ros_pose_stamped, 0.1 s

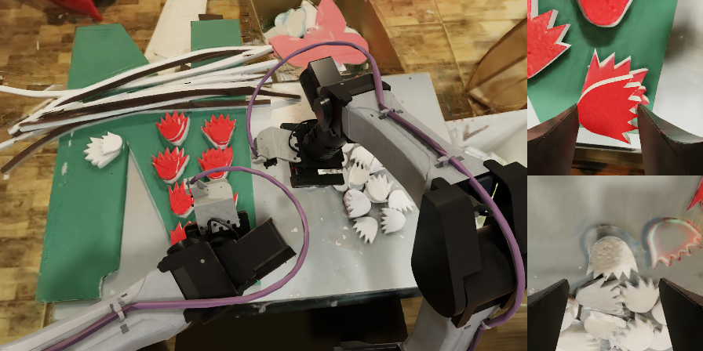R 373 -166 39, -1 27 -96, 100 8 1, 75. L 210 14 66, 53 6 -85, 15 -99 3, 46. Camera 105 -42 700, 36 -2 -93, -7 -100 0
right_pose: {position: {x: 0.3731, y: -0.1659, z: 0.0392}, orientation: {x: -0.672, y: -0.729, z: -0.095, w: 0.094}}
right_gripper: {position: 0.0749}
left_pose: {position: {x: 0.2102, y: 0.0141, z: 0.0659}, orientation: {x: -0.958, y: -0.078, z: -0.275, w: 0.008}}
left_gripper: {position: 0.0463}

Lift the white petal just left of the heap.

right_pose: {position: {x: 0.3728, y: -0.1659, z: 0.0390}, orientation: {x: -0.671, y: -0.729, z: -0.095, w: 0.095}}
right_gripper: {position: 0.0751}
left_gripper: {position: 0.0394}
